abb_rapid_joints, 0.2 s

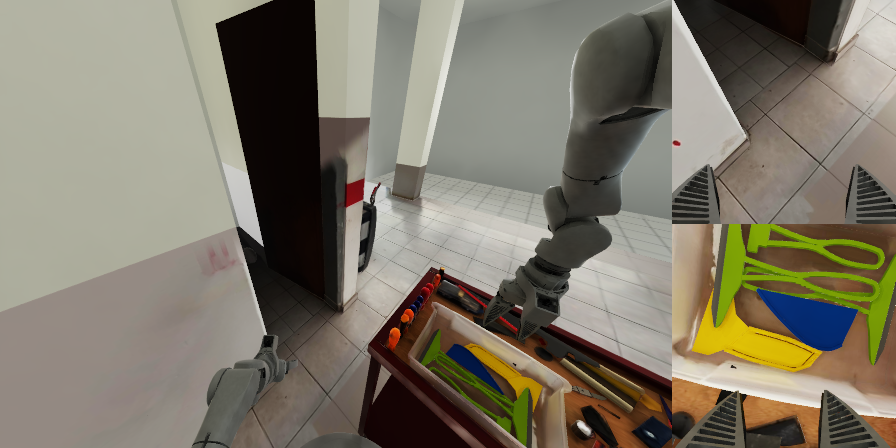R joints 81 -2 144 -106 8 30 -22, 391 -460 125, 4 -2 -100, 54 84 1, 69. L joints 67 0 -1 -103 0 55 0, 447 236 -182, 51 0 -86, 1 -100 0, 119. Base. Camera 53 25 662, 87 -1 -50, -1 -100 0
T_ROB_R: MoveAbsJ [80.8,-2.3,143.9,-106.0,7.6,30.3,-21.7], vmax, fine, tool0;
T_ROB_R: g_MoveTo 68.8;
T_ROB_L: MoveAbsJ [67.3,0.1,-0.7,-103.2,-0.4,55.1,-0.1], vmax, fine, tool0;
T_ROB_L: g_MoveTo 118.9;
Set_base [0.0,0.0,0.0];

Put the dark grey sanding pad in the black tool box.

T_ROB_R: MoveAbsJ [75.9,-9.7,138.8,-92.2,14.8,41.1,-18.4], vmax, fine, tool0;
T_ROB_R: g_MoveTo 59.0;
